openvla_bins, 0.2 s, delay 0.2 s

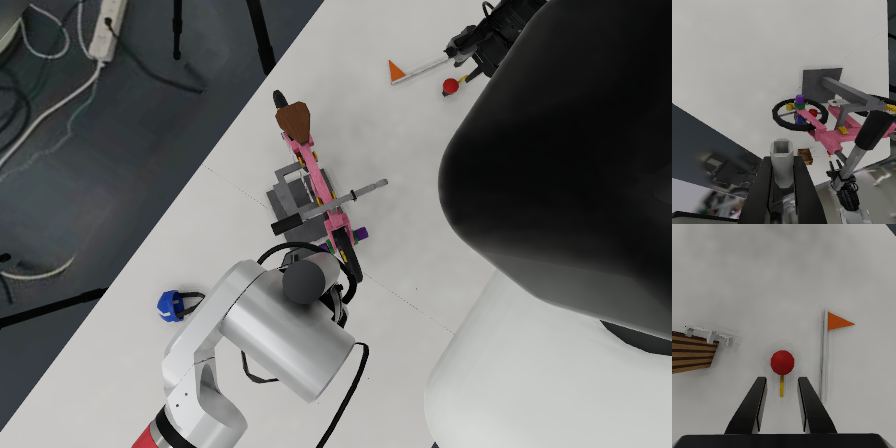R 275 -326 912, -43 40 81, -53 -84 14, 32. L -19 87 611, 1 4 100, -41 -91 4, 19. Camera 928, 0 -16 -99

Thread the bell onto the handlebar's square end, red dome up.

122 135 142 127 128 131 147 128 128 128 128 128 128 42
